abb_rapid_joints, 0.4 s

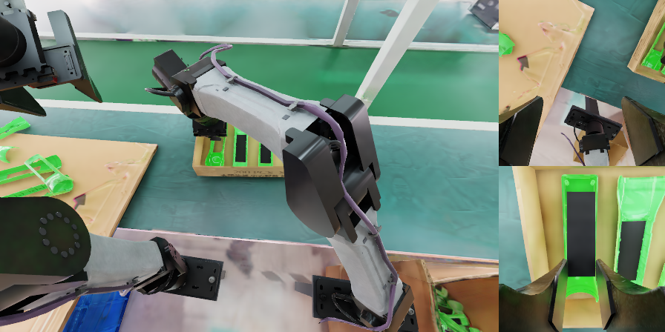R joints 52 133 120 -54 22 43, 353 179 95, 52 6 -85, 9 -100 -1, 30. L joints 36 86 110 -87 5 9, 233 367 312, 40 19 -89, 43 -90 0, 87. Camera 23 28 549, 46 8 -88, 13 -99 -2
T_ROB_R: MoveAbsJ [52.4,133.1,119.9,-53.7,22.3,42.6], vmax, fine, tool0;
T_ROB_R: g_MoveTo 30.3;
T_ROB_L: MoveAbsJ [35.9,86.4,109.8,-87.2,4.8,9.2], vmax, fine, tool0;
T_ROB_L: g_MoveTo 87.0;

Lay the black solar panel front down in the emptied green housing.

T_ROB_R: MoveAbsJ [52.6,132.9,119.3,-53.1,21.7,42.5], vmax, fine, tool0;
T_ROB_R: g_MoveTo 23.3;
